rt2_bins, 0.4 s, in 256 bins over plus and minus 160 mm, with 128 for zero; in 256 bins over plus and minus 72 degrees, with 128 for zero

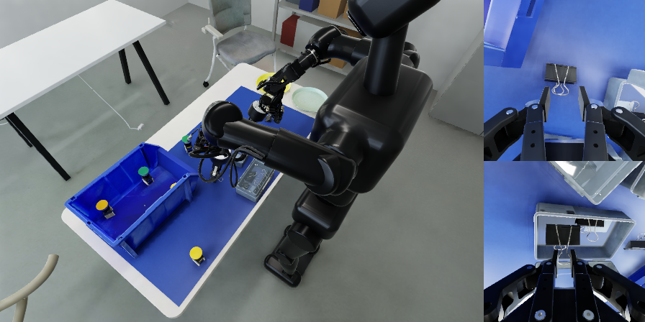R 413 -38 83, 30 27 -92, -36 92 15, 20. L 395 169 72, 23 -6 -97, 36 -92 14, 37. Camera -49 608 957, 35 -48 -80, -81 -59 0

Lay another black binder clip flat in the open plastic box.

0 122 123 105 128 128 128 234 131 127 109 128 129 129 178
